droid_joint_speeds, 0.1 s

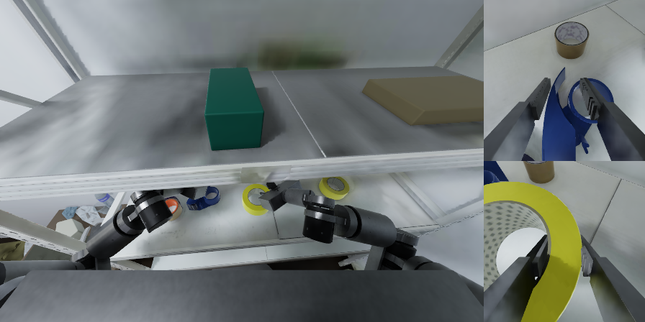R joints 134 -88 16 100 13 -79 -131, 440 -101 102, 55 37 -75, 56 -83 1, 27. L joints -101 -90 149 -115 16 84 -33, 488 184 105, 64 -29 -72, -42 -91 -1, 33. Torso joints 75. Base. Camera 81 0 686, 68 0 -73, 0 -100 0

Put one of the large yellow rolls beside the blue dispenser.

[0.00, -0.32, -0.15, -0.41, -0.10, 0.37, 0.02, 1.00, 0.00, 0.00, 0.00, 0.00, 0.00, 0.00, 0.00, 0.57, 0.000, 0.000, 0.000, 0.00]
